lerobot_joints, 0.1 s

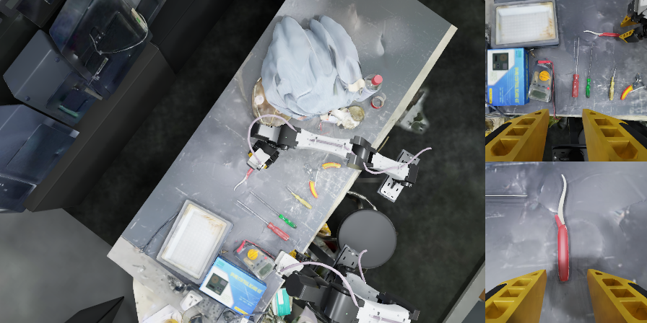R joints 17 152 138 -56 -33 -60, 523 30 36, 10 61 -78, 99 -12 3, 42. L joints 12 77 98 -84 7 10, 274 267 308, 47 -1 -88, 0 -100 1, 35. Camera 528 134 1356, 3 -5 -100, -85 -53 0
{"right_j1.pos": 17.4, "right_j2.pos": 152.1, "right_j3.pos": 137.9, "right_j4.pos": -56.5, "right_j5.pos": -33.4, "right_j6.pos": -60.2, "right_grip.pos": 45, "left_j1.pos": 11.9, "left_j2.pos": 76.8, "left_j3.pos": 98.4, "left_j4.pos": -84.3, "left_j5.pos": 6.7, "left_j6.pos": 10.4, "left_grip.pos": 37}

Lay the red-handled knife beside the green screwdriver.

{"right_j1.pos": 17.7, "right_j2.pos": 153.5, "right_j3.pos": 138.6, "right_j4.pos": -56.7, "right_j5.pos": -34.8, "right_j6.pos": -60.4, "right_grip.pos": 43, "left_j1.pos": 12.0, "left_j2.pos": 76.8, "left_j3.pos": 98.4, "left_j4.pos": -84.3, "left_j5.pos": 6.9, "left_j6.pos": 10.5, "left_grip.pos": 37}
